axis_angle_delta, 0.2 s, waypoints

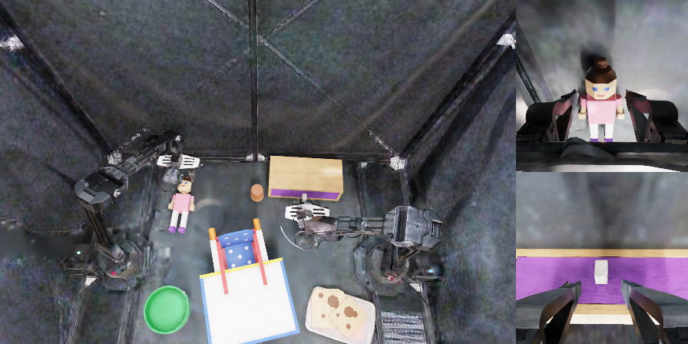R 218 -189 79, 63 -5 -78, 6 100 -1, 39. L 304 279 76, -27 2 -96, -5 -100 0, 64. Camera -231 -23 1260, 43 1 -90, 2 -100 0

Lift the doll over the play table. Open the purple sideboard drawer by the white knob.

right position: 0.1 -0.2 -0.3; rotation: -0.99 -0.13 -0.03 0.7; gripper: 4.0
left position: 0.3 0.3 0.0; rotation: 0.92 -0.34 -0.21 0.3; gripper: 6.5
